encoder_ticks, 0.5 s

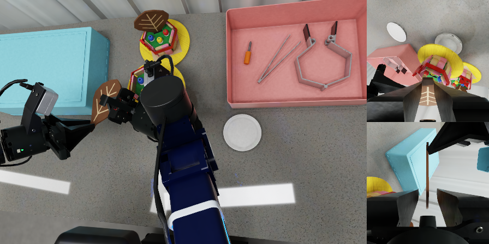R joints 20 107 66 6 -40 63, 417 27 256, 35 84 -41, 17 38 91, 29. L joints -10 95 66 -30 31 3, 376 94 246, 33 -58 -74, 44 79 -43, 18. Camera 322 -210 726, 13 21 -97, 3 -98 -21
2272,3268,2804,2113,1592,2763,29,1932,3125,2797,1707,2401,2081,18

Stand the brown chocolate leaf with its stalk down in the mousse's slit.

2274,3273,2807,2114,1600,2770,28,1932,3125,2797,1707,2401,2081,0
